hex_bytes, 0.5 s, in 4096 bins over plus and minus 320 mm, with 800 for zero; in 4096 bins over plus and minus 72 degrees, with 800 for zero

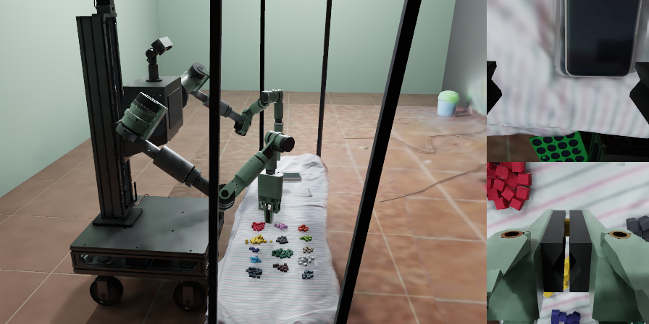R 101 796 1528, -1 100 0, 91 1 -41, 2. L 179 761 2146, 1 100 0, -2 0 -100, 75. Camera 859, 0 34 94, 100 0 0

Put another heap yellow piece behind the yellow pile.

6438CD9017FA7FA60CFFF800800800800800800000
